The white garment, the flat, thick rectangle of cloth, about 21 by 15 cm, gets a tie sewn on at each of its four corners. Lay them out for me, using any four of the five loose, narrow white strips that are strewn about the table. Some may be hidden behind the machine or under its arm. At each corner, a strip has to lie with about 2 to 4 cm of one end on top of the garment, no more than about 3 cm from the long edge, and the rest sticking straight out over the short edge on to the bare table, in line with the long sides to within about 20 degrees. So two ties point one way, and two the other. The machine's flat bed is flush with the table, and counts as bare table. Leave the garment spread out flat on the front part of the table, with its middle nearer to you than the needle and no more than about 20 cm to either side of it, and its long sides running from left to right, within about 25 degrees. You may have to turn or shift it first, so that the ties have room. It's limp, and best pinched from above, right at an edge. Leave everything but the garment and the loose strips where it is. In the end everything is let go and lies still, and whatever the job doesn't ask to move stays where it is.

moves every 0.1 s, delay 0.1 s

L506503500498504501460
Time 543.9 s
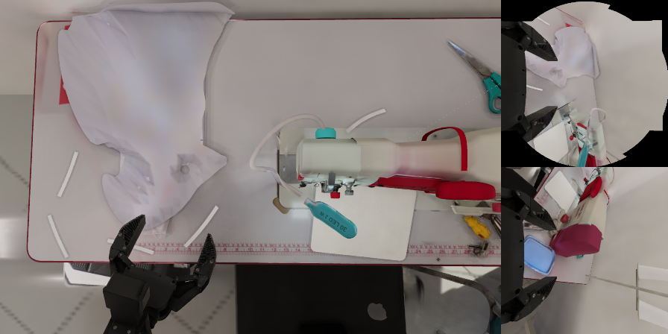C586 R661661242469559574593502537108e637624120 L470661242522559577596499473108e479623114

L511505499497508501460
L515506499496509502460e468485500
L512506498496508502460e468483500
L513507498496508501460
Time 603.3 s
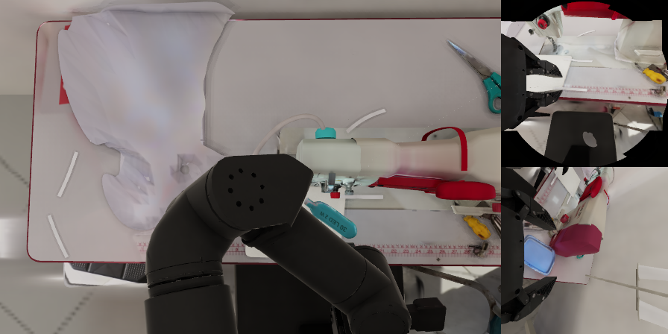C586 R661661242469559574593502537108e637624120 L545701220505592539505538408035e489607245

L484498502499497499500
L485498501499497499500
L484498501499497499500
L485498501499497498500
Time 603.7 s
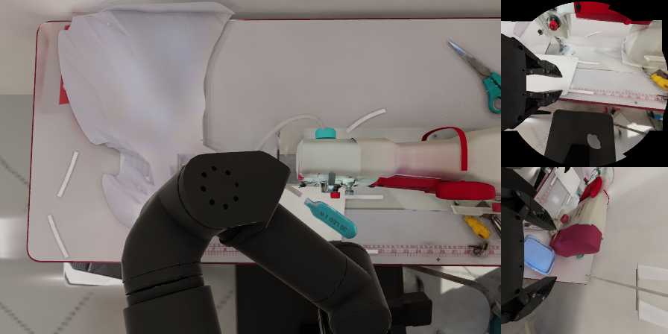C586 R661661242469559574593502537108e637624120 L539700221505593538509537408035e482604245

L489499500
L490499500499498499500e492489501
L488499501498498499500e490486501
L484498503499497499500
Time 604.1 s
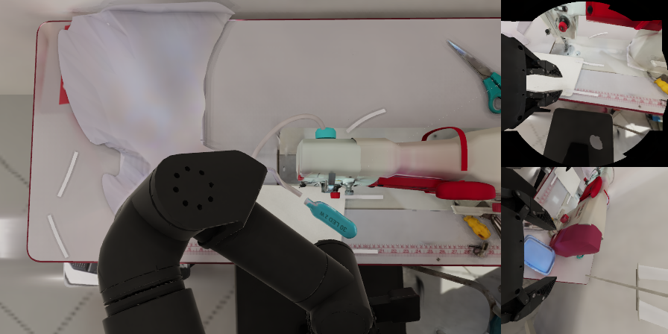C586 R661661242469559574593502537108e637624120 L535699222506593536513535407035e476601244

L484498503499497499500
L484498501499497499500
L485498502499497499500
L485498500499497499500e485489496
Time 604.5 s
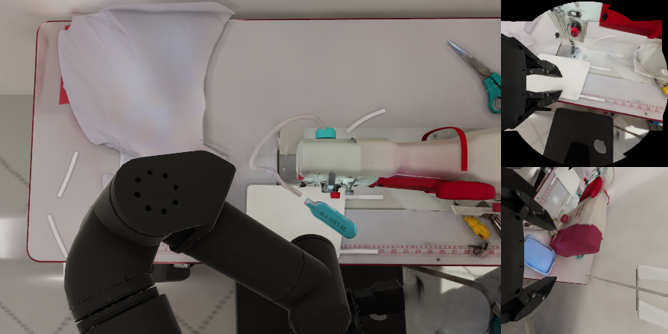C586 R661661242469559574593502537108e637624120 L529699224506593535518534407035e468597243

L489498501e491490498
L488499501499498500500
L486499502499497499500
L484499503499496499500
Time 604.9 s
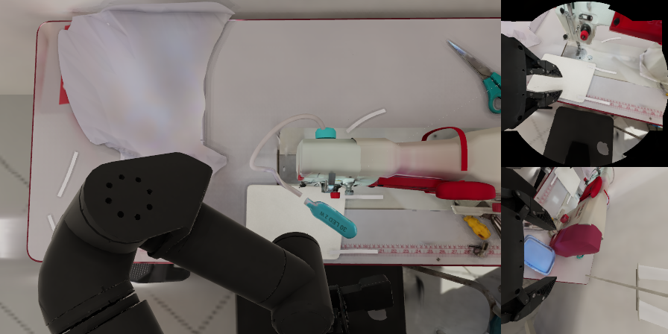C586 R661661242469559574593502537108e637624120 L524698224506594534521532408035e463594241

L485499501499496500500
L485498502499497500500
L485498502499497499500
L484498503499496499500
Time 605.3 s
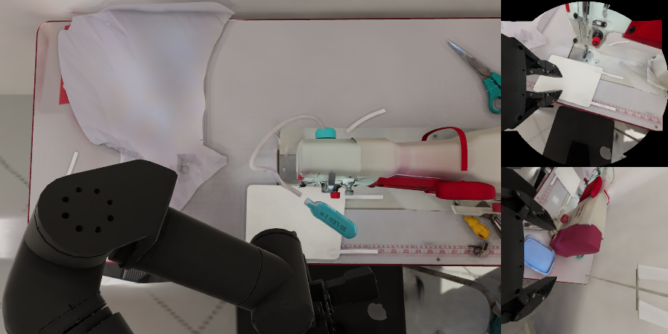C586 R661661242469559574593502537108e637624120 L518697226505594533526531408035e456591238

L488499501
L489499502499498500500
L487499502499497499500
L485499503499496499500
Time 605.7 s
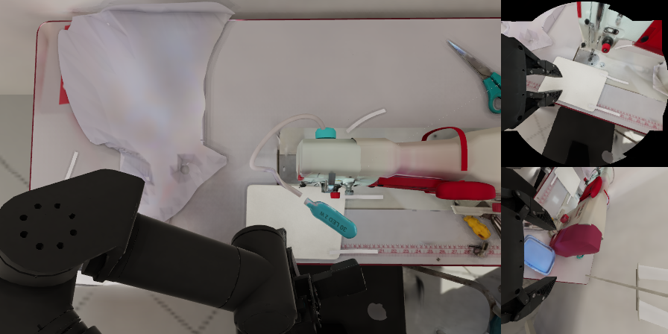C586 R661661242469559574593502537108e637624120 L513697227505595532530529409035e449589234

L485499502499496500500
L485499503499497500500
L485499502499497499500
L485498503499496500500
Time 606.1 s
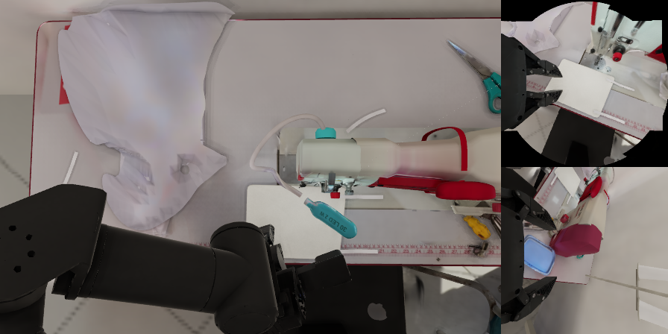C586 R661661242469559574593502537108e637624120 L507696229504595531535527410035e443586228

L489499501499497500500
L489499502499497500500e488500485
L486500502498497500500e486500482
L486499504499496499500
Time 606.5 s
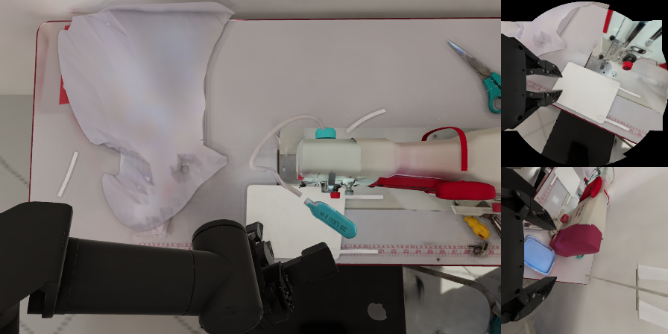C586 R661661242469559574593502537108e637624120 L502696230503596529539526411035e438585223

L486499505499496499500
L485499503499496500500
L485499504499496500500
L485499504499496500500
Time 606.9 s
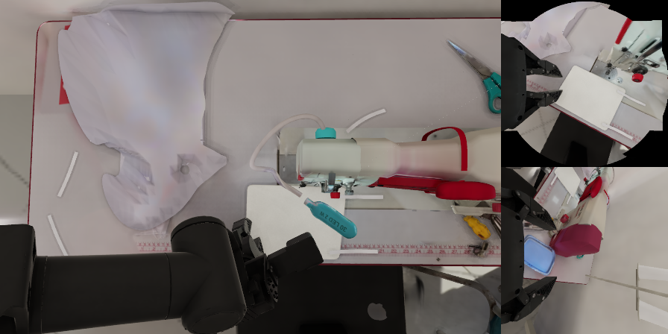C586 R661661242469559574593502537108e637624120 L497696231503596528544524413035e432584216

L488499504499497500500
L489499503499497500500
L487499504499496500500
L485500504499496499500
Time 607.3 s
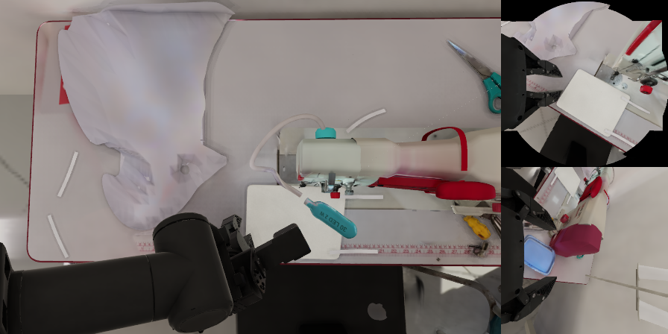C586 R661661242469559574593502537108e637624120 L492695233502596526548522415035e429582211

L485500504499496499500
L485499503498495500500
L485499505499496500500
L485499505499496500500
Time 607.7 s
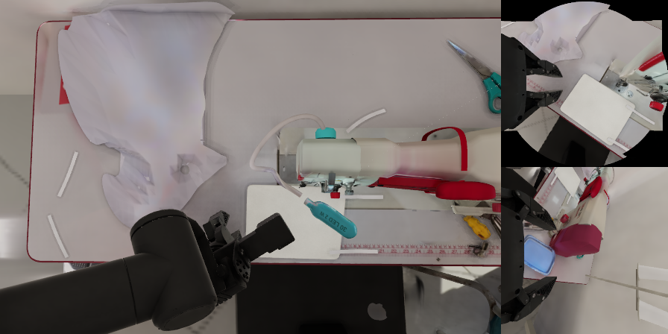C586 R661661242469559574593502537108e637624120 L486695235501597524552520417035e426582204

L489499503499496500500
L490499503499497500500
L488500502498496499500e496505486
L485500505499496500500e495505484
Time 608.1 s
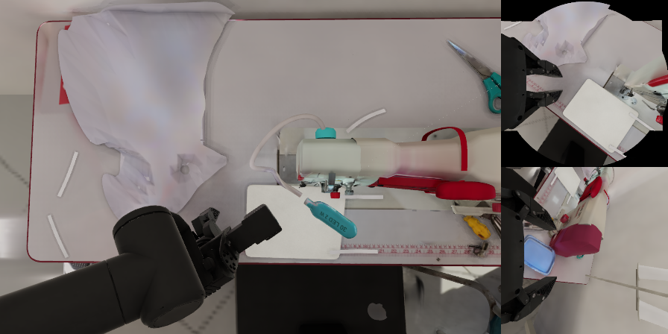C586 R661661242469559574593502537108e637624120 L482695236500597523556518419035e424582200

L485500505499496500500
L486499504498496499500
L486499505499495500500
L485499506500496500500
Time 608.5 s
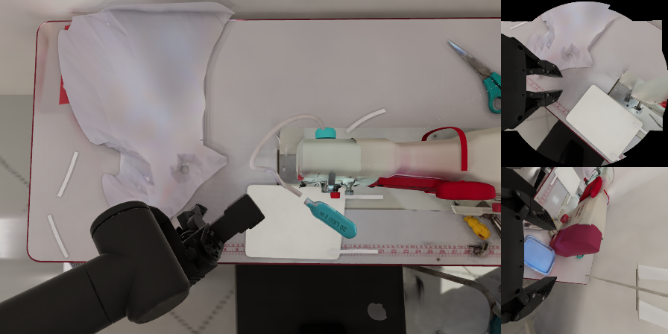C586 R661661242469559574593502537108e637624120 L476694238500598520561516422035e423583194

L490500503499497500500
L489499504499497500500
L488499504499497500500
L485499505499496500500
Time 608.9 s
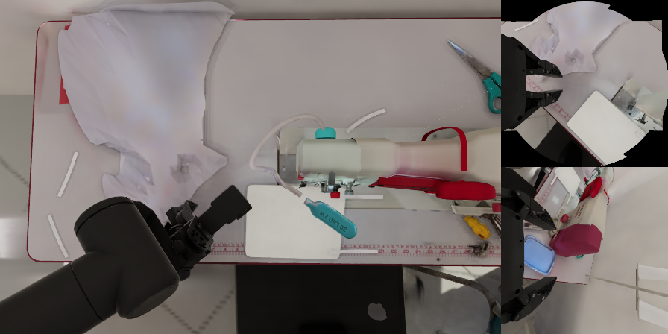C586 R661661242469559574593502537108e637624120 L471694240499598519564515425035e422584191

L486499505499496499500
L485499506499496500500
L485499505499495500500
L486499505499496500500
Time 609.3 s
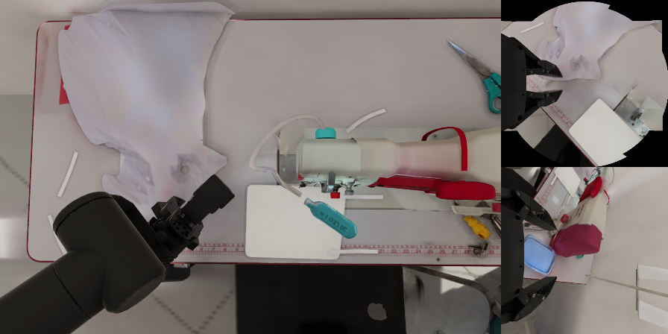C586 R661661242469559574593502537108e637624120 L465694242498599517569513428035e421584189

L490500503499497500500
L490500504500497500500
L488500503499497499500
L485499504499496499500
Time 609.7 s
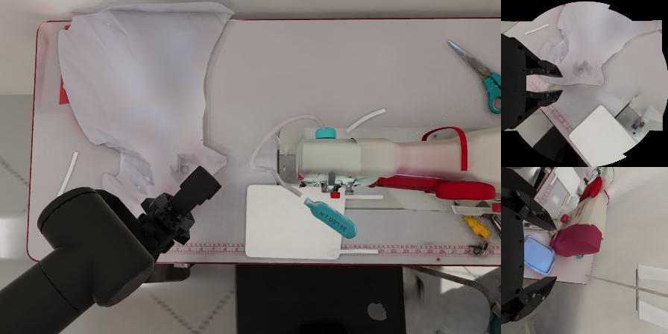C586 R661661242469559574593502537108e637624120 L461694243498599516572512431035e421584187

L485499505499496500500
L485500505499496500500
L485500505499496500500
L485499505500496500500
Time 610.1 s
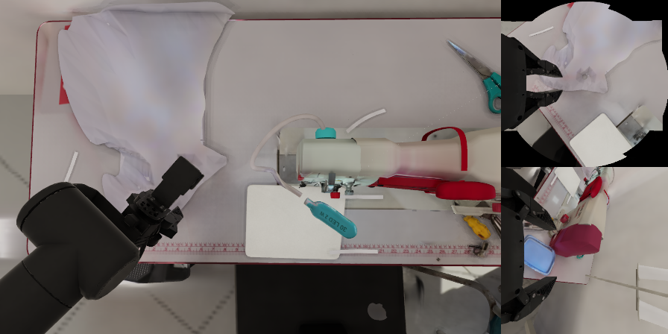C586 R661661242469559574593502537108e637624120 L455694245498599514575510435035e421585185

L489499504
L490500503499497500500
L488500503499497500500
L486500504499497500500
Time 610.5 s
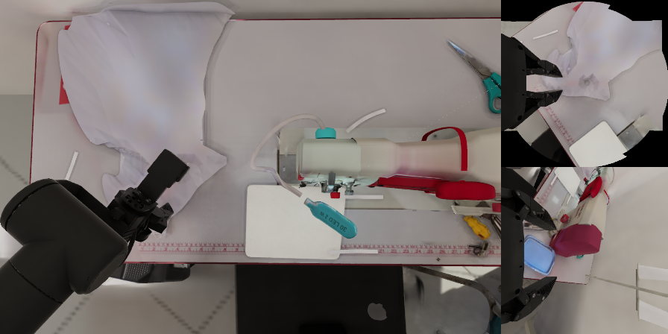C586 R661661242469559574593502537108e637624120 L450694247497599513578510438035e421585184

L485500504499496500500
L485500505499496500500
L485499505499497500500
L486499505500497500500
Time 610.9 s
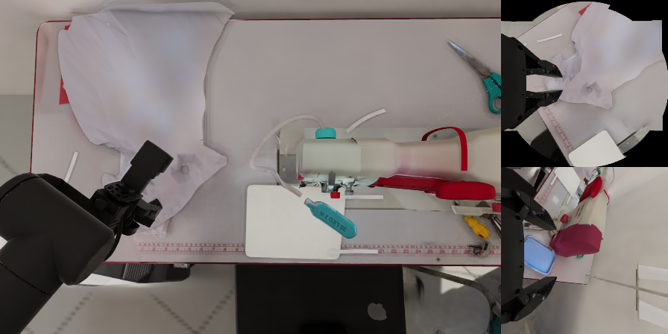C586 R661661242469559574593502537108e637624120 L444694248497599511581509442035e421585184

L489500504
L489500503499497499500
L488500503499497499500
L485500505500497500500
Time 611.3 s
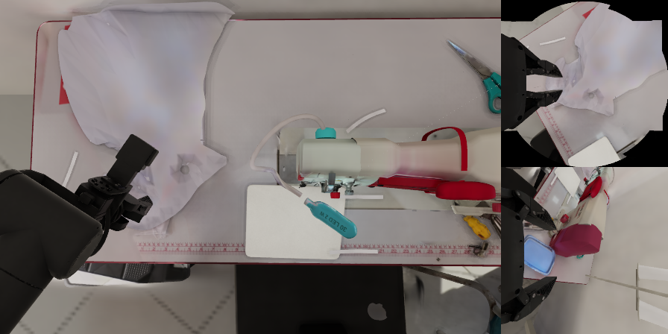C586 R661661242469559574593502537108e637624120 L439694250498599510583507445035e421585184

L486500504500497500500
L486500504499497500500
L486500505499497500500
L486500506500497500500
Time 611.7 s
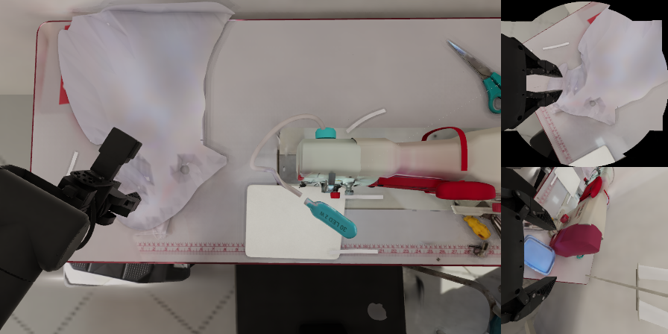C586 R661661242469559574593502537108e637624120 L434694251497600509586507449035e421584185

L489501503
L489501503500498499500
L488501503499497499500
L485501503499497500500
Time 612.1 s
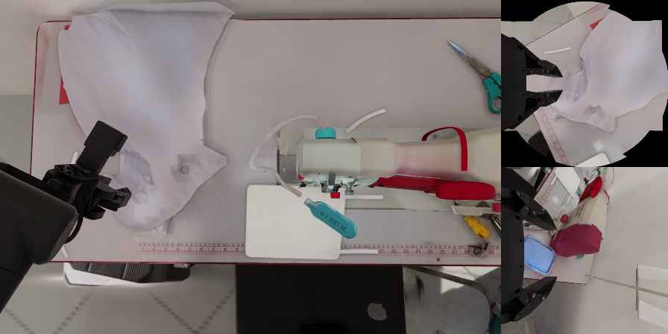C586 R661661242469559574593502537108e637624120 L429694253498600508588506452035e421584185

L486501503499497500500
L486502502499497500500
L486502503499497499500
L486502503
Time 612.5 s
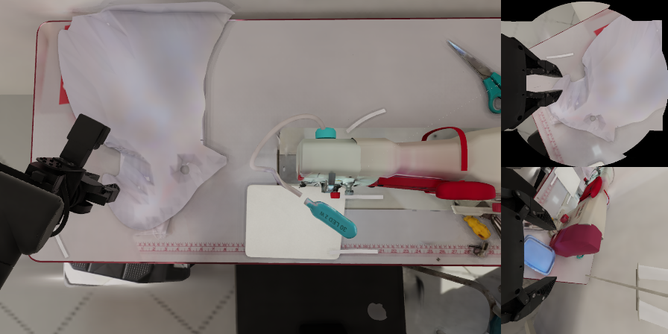C586 R661661242469559574593502537108e637624120 L423694255498600507590505456035e421584187

L489502502499498500500e500504501
L490503501
L488504501499498500500
L486504502499498500500
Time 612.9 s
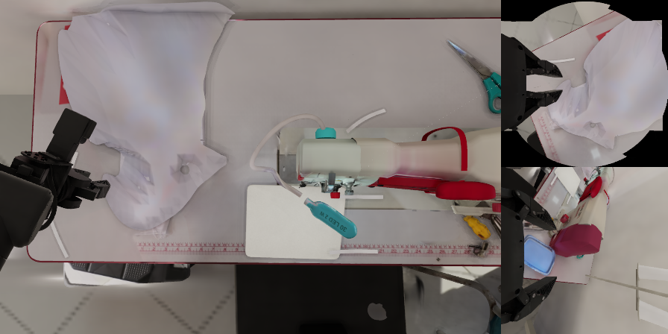C586 R661661242469559574593502537108e637624120 L418694256498600506591504458035e421584188

L486502504500498499500
L486503503500498499500
L486504502499498500500
L487503502499498500500
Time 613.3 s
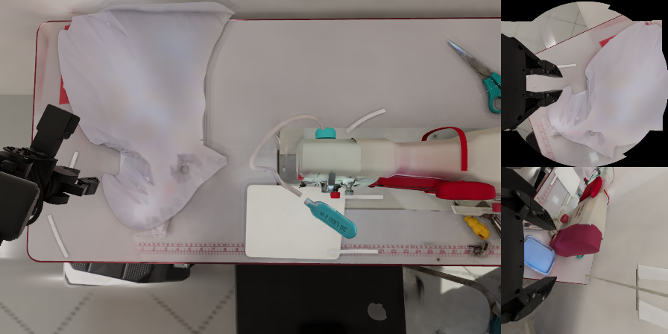C586 R661661242469559574593502537108e637624120 L413695258499600506592503461035e422584190

L490503502
L490503501
L491504501500499500500
L491504501
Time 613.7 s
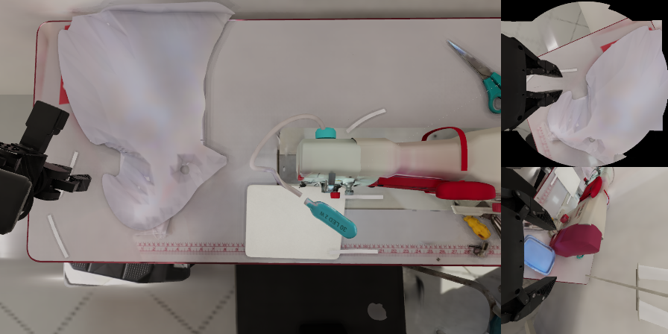C586 R661661242469559574593502537108e637624120 L408696259499600506593503463035e422584192

L493504501
L494503501499499499500
L494503501
L494503501
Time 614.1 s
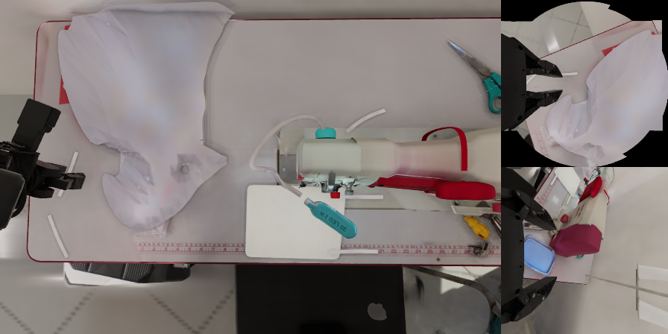C586 R661661242469559574593502537108e637624120 L405696260500600506593502464035e423584194

L495503500
L495503500
L496503501
L496503501
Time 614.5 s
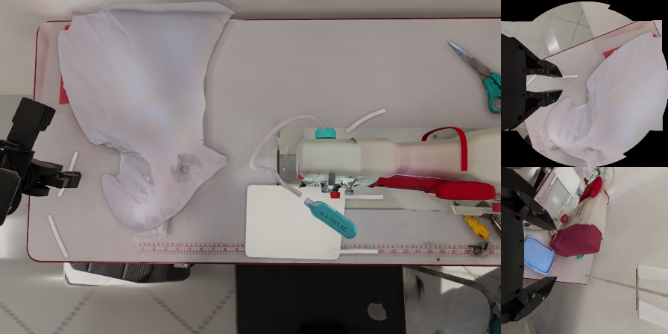C586 R661661242469559574593502537108e637624120 L403697260500600505594502465035e423585195

L496502500
L495502500500499500500
L496503501
L497503501
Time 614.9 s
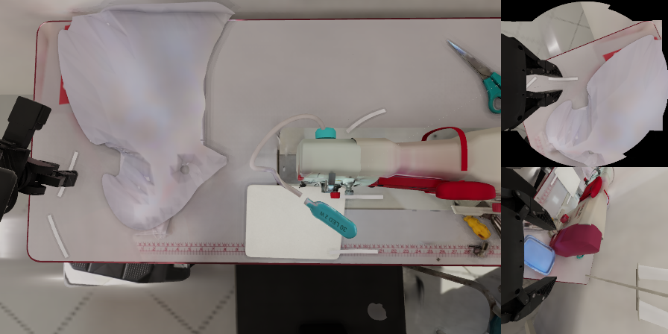C586 R661661242469559574593502537108e637624120 L401698261500600506594502465035e423585196

L497503500
L496503500
L496502500499500499500
L498501500
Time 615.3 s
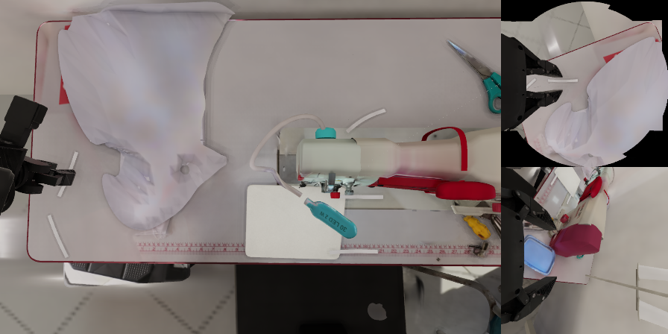C586 R661661242469559574593502537108e637624120 L399698261501600506594501466035e424585198

hold
hold
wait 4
L498506499
L496512498
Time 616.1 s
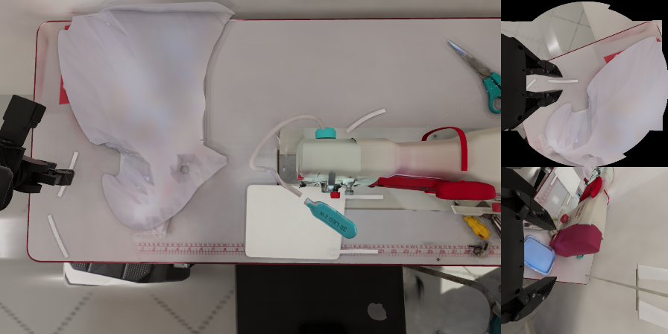C586 R661661242469559574593502537108e637624120 L399699262501600505594501466035e424585199

L495514496
L494514496
L497514497
L499515498
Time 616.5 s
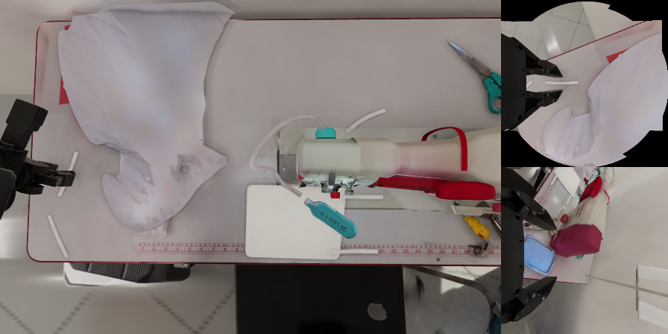C586 R661661242469559574593502537108e637624120 L397704261501600505594501465035e425587201

L500515499
L500512499
L499506498499500500464
L500501499500500500464
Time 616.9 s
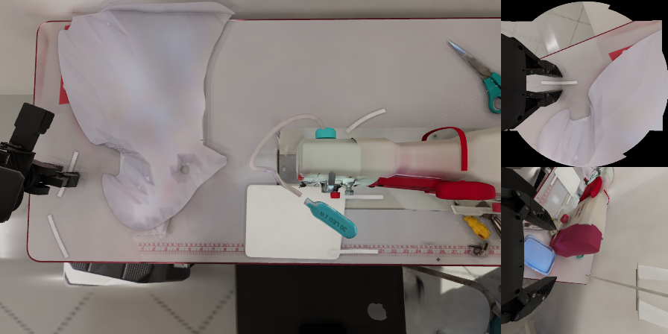C586 R661661242469559574593502537108e637624120 L397709261501600505594500465031e426589203

L500500500500500500474
L500500500500500500492
L500500501500500500492
L500500500500500500492
L500494500
L500488500
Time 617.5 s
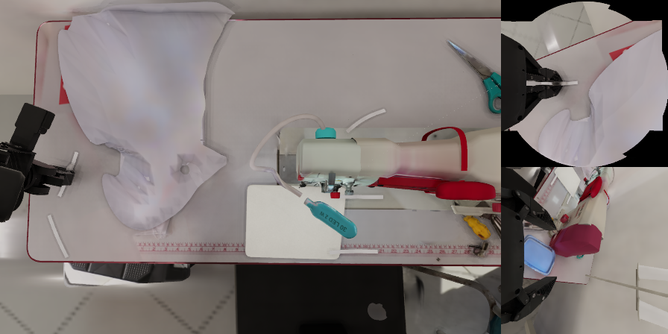C586 R661661242469559574593502537108e637624120 L397709260501600504594500465009e426589203

L500484501
L500490502
L500490502
L500487500
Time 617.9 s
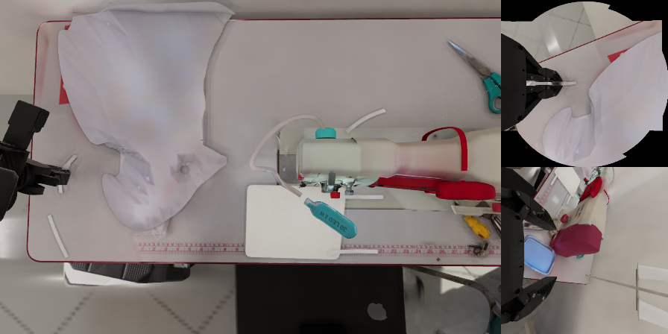C586 R661661242469559574593502537108e637624120 L397704261501600504594500465009e425587201

L500485501
L501485501
L501484501
L501490502
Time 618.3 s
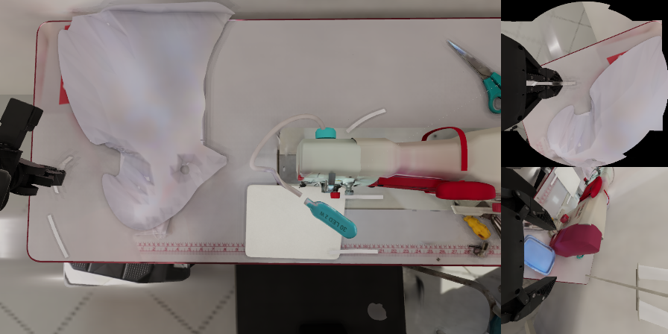C586 R661661242469559574593502537108e637624120 L397699260501600504594500465009e424585199

L501496503
hold
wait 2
L504496497501501500492
L507494492
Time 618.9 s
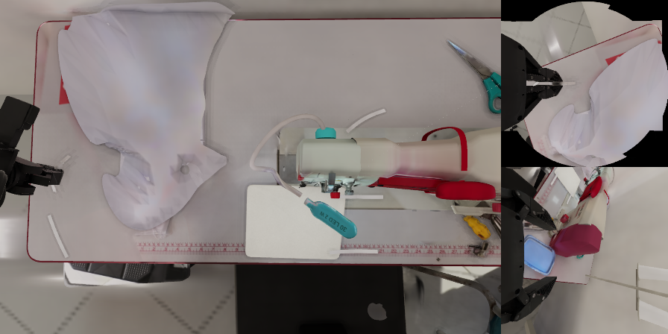C586 R661661242469559574593502537108e637624120 L397697260501600505594501465009e424585197

L508493490502502500492
L508494493502502500492
L509494492502502499492
L509494492502503500492
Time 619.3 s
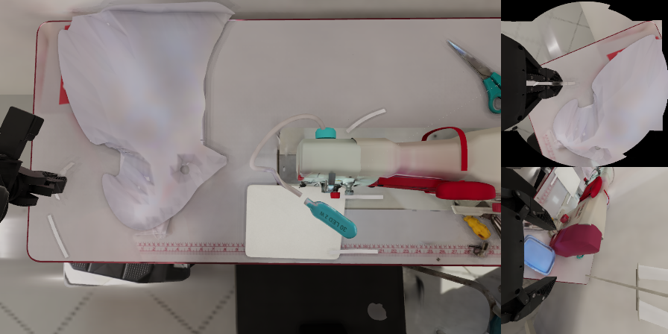C586 R661661242469559574593502537108e637624120 L400695256501600506593501463009e422585189

L510495490
L510495491502503500492
L509495493502503500492
L510496491501502499492
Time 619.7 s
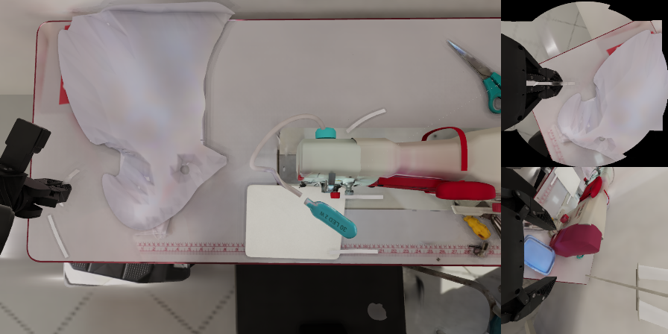C586 R661661242469559574593502537108e637624120 L404693252501600508591502459009e420586181

L510496492501503499492
L510497490501503500492
L510497490501503500492
L510497491501503500492
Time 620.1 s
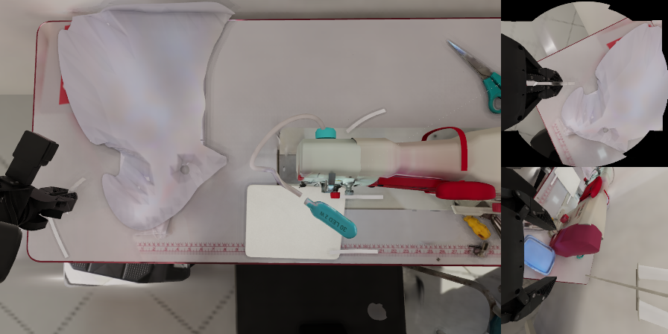C586 R661661242469559574593502537108e637624120 L408691248502600510589502455009e420587174

L510498491501503500492
L511499490501504500492
L511499489501504500492
L511499489500504500492
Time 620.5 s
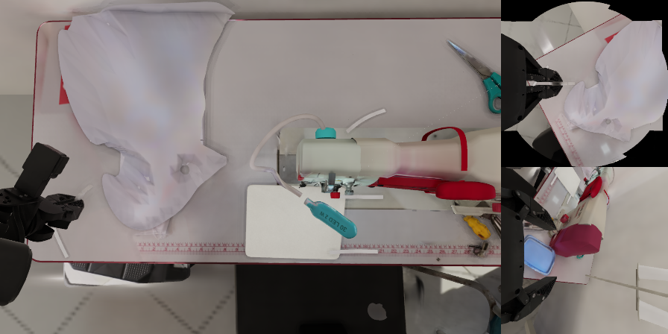C586 R661661242469559574593502537108e637624120 L412690245503599511587503451009e421588168

L510498490500503500492
L510499490500503500492
L511500489500504500492
L512500489500504500492
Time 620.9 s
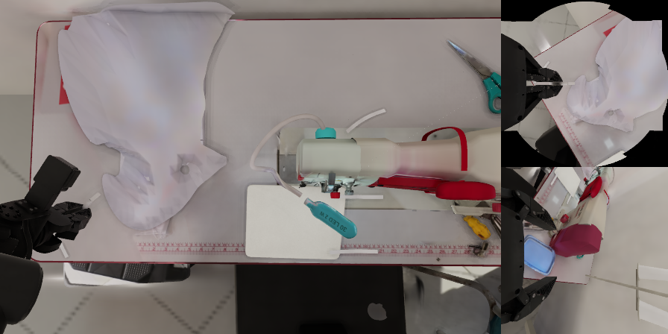C586 R661661242469559574593502537108e637624120 L416690241503599511584503447009e421589163

L512499490501504500492e502494489
L510499491501504500492e502493491
L510500490500504500492
L511501490500504500492
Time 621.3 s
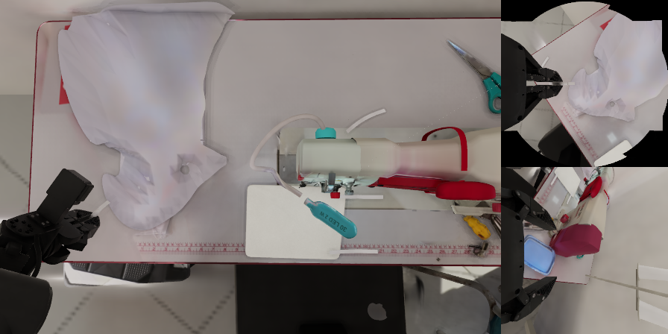C586 R661661242469559574593502537108e637624120 L420689237504599512581504442009e422587158

L513500491500504500492
L513500491500504500492
L512500492500504500492
L512501492500504500492
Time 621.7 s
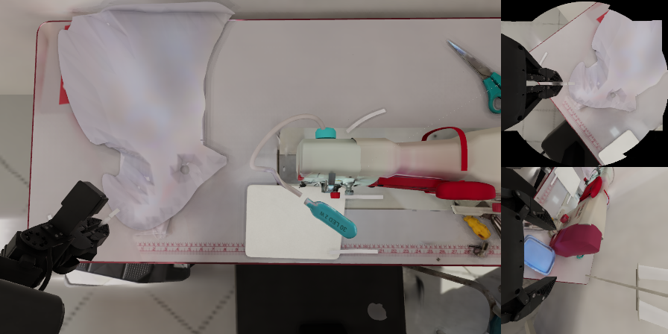C586 R661661242469559574593502537108e637624120 L425689234504599512578504437009e423587155

L513500493500504500492
L513500493500505500492
L512500494500505501492
L512501493500504501492
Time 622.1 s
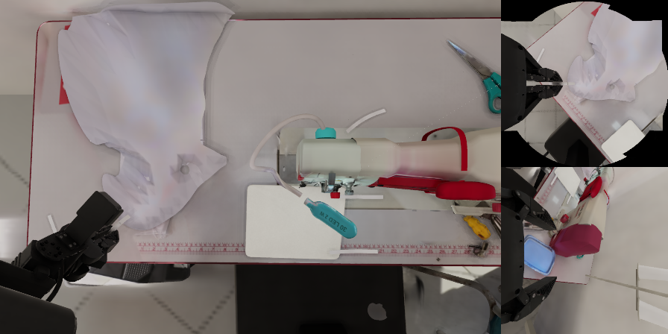C586 R661661242469559574593502537108e637624120 L430689231505599512574505432009e423586153

L513501495500504500492
L514502495500505500492
L514502496500505500492
L515502495500505500492
